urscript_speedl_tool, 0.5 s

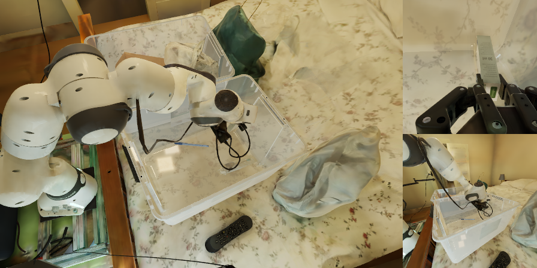R 157 904 540, 25 91 33, -52 -17 84, 25. Camera 908, 0 89 46, 100 0 0

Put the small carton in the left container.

speedl(in_tool([-0.008, -0.001, -0.075, 0.00, 0.00, 0.00]), a=5)
rq_move(183)
